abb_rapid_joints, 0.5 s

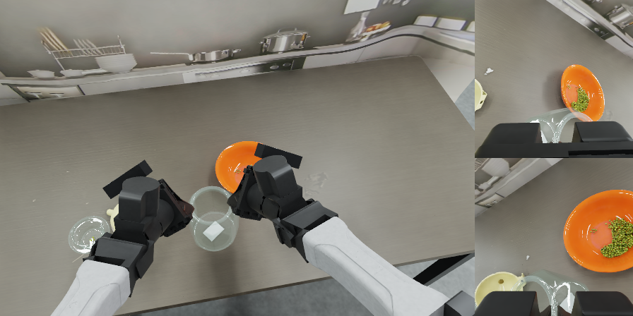R joints 20 80 52 -8 -4 40, 357 -48 143, 73 34 -59, -5 -84 -54, 6. L joints -21 80 52 -8 3 -41, 354 46 145, 74 -33 -59, 6 -83 55, 6. Camera -1 2 824, 57 -10 -82, -17 -99 0
T_ROB_R: MoveAbsJ [20.2,80.2,52.4,-8.2,-3.6,39.6], vmax, fine, tool0;
T_ROB_R: g_MoveTo 5.8;
T_ROB_L: MoveAbsJ [-21.0,79.5,51.9,-8.3,2.8,-41.1], vmax, fine, tool0;
T_ROB_L: g_MoveTo 5.6;

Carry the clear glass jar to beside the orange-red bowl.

T_ROB_R: MoveAbsJ [20.2,80.2,52.4,-8.2,-3.8,39.7], vmax, fine, tool0;
T_ROB_R: g_MoveTo 34.4;
T_ROB_L: MoveAbsJ [-20.8,79.5,51.9,-8.2,3.3,-40.5], vmax, fine, tool0;
T_ROB_L: g_MoveTo 36.2;
